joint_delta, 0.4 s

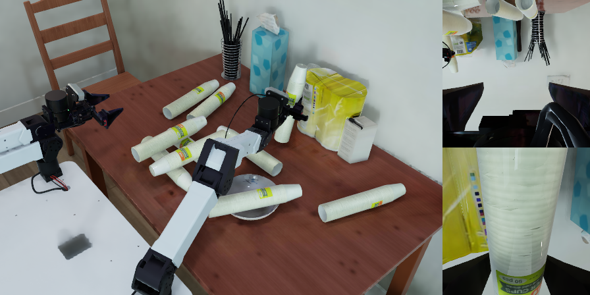R joints 19 161 137 28 4 2, 709 -41 182, 95 29 6, -29 95 6, 49. L joints 0 2 0 -1 3 3, 243 303 173, 100 0 -6, 1 100 5, 88. Camera -237 -854 988, 48 60 -64, 78 -62 0

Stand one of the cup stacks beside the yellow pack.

R480525434692420475479
